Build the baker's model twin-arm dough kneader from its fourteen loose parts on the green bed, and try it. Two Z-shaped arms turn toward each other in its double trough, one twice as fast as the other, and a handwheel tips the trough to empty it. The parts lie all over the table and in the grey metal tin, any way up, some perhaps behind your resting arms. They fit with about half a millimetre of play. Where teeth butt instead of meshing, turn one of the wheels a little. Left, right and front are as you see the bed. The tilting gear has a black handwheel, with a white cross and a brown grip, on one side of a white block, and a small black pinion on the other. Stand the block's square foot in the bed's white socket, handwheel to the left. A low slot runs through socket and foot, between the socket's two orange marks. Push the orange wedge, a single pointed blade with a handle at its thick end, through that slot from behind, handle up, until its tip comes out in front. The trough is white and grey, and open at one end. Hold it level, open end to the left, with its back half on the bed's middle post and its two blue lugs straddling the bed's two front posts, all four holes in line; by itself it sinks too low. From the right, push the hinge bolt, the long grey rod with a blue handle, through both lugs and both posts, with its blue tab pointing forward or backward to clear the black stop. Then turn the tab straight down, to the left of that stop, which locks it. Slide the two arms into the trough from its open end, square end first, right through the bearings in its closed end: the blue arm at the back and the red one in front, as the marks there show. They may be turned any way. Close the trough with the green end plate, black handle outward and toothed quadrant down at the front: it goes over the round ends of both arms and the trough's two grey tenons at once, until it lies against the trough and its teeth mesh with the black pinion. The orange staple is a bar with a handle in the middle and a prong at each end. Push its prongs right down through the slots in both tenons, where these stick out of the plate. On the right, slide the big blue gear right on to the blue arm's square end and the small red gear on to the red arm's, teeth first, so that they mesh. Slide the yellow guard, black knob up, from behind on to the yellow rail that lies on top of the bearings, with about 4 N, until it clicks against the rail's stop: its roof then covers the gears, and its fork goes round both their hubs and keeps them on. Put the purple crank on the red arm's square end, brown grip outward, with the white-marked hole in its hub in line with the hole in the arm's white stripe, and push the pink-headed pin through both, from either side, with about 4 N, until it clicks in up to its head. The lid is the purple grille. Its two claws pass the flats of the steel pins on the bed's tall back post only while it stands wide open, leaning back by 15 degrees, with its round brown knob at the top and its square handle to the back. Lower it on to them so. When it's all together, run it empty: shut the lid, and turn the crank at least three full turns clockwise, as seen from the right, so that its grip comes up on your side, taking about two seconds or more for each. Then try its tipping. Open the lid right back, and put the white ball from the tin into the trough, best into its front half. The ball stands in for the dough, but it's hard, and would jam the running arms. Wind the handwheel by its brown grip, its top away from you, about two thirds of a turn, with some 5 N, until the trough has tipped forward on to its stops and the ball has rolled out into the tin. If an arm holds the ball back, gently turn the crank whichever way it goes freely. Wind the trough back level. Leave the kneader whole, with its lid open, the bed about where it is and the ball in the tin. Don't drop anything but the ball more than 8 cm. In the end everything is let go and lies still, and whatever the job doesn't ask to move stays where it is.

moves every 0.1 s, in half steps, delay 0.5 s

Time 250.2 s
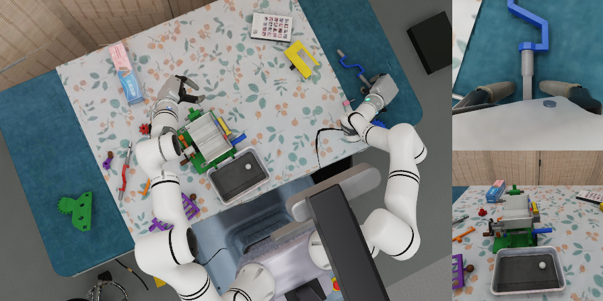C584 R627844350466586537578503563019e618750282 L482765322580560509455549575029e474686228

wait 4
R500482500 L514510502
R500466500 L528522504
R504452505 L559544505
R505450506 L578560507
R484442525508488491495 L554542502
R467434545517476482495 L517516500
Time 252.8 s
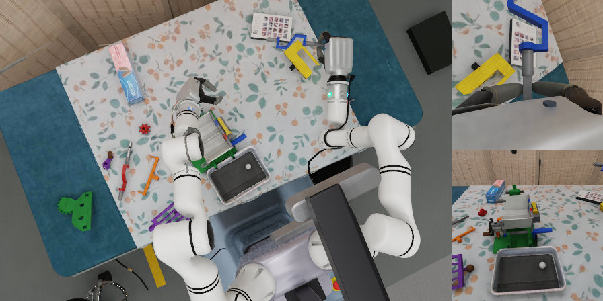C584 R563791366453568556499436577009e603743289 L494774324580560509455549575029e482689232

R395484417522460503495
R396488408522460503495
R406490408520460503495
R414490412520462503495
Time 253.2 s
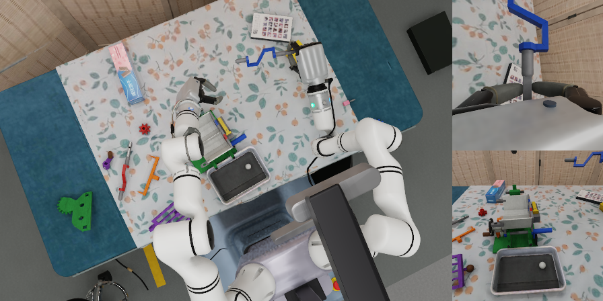C584 R541786356439560552480425563009e597747288 L494774324580560509455549575029e482689232

R453494451512480503495
R482498483504494502495
hold
hold
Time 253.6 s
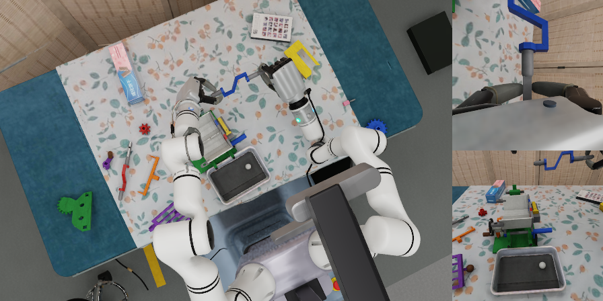C584 R519783336423550540466416541009e590753285 L494774324580560509455549575029e482689232

hold
hold
hold
L513510500502500503500
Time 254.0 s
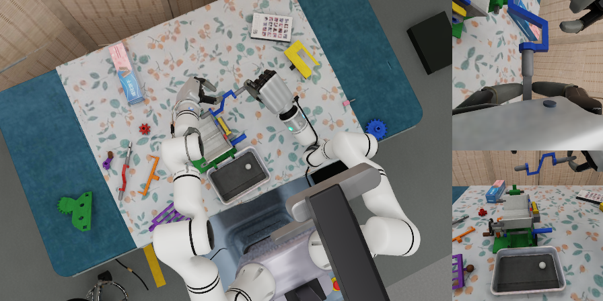C584 R515783332421549537464414536009e587755284 L494774324580560509455549575029e483689232

L521518502505500504500
L526522501506502505500
L511512502
L511508502
L512506503
L516510501
L511510502
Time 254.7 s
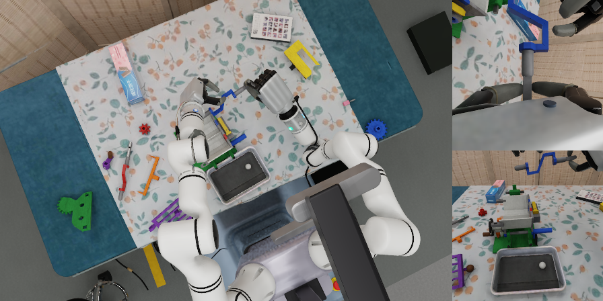C584 R515782332421548537464414536009e587755284 L497777324578561511454545577029e486689233

L511510502
L512508503
L510506503
L504502502
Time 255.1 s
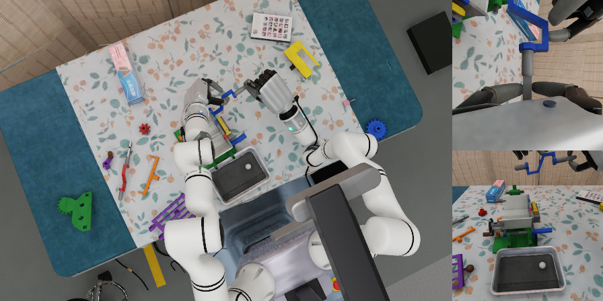C584 R515782332421548537464414536009e587755284 L500779324578561511454545577029e488689234

hold
L501498502501498502474
L500500500501498502474
L500500500500500500495
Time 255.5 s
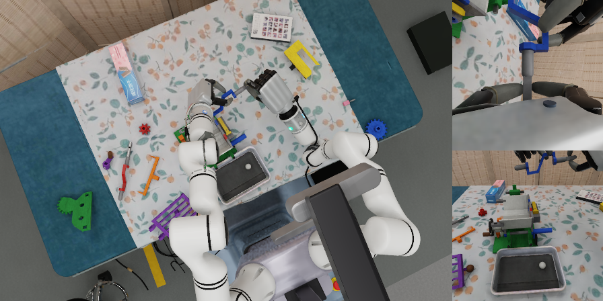C584 R515782332421548537464414536009e587755284 L502781324578561511454545577029e490690235

L500500500500500500495
L502500499500500500495
hold
hold
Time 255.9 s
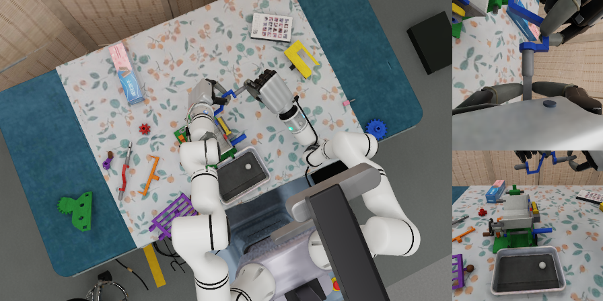C584 R515782332420548537465414536009e587755284 L502780325578562512453544577009e490690235

hold
hold
R500500500500500500521
R500500500500500500521
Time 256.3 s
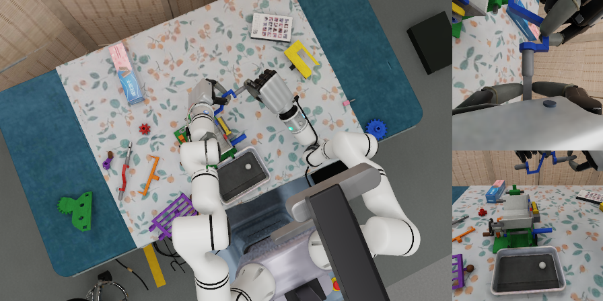C584 R515782332421548537464414536009e587755284 L502780325578562512454544577009e491690235

R500500500500500500513
R500500500500500500506
hold
hold
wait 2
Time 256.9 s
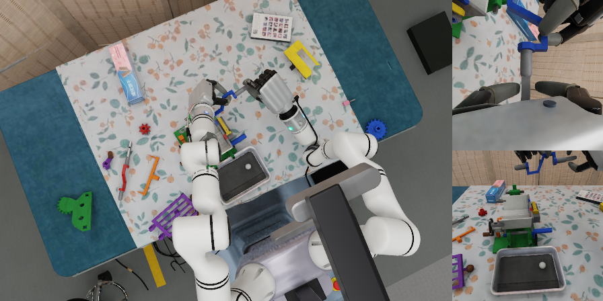C584 R515782332420548537464414536018e587755284 L502781324578562511454544577009e491690235

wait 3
R520488490
R541476481
R553470477
R553472477
R532484486
R512494496e522494503
Re517500500
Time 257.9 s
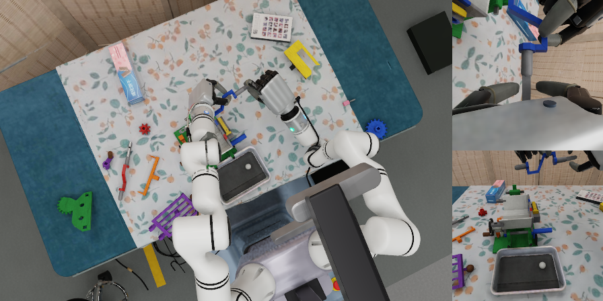C584 R519779329420548537465414536019e590752285 L502781324578562512454544577009e491690235

hold
hold
hold
hold
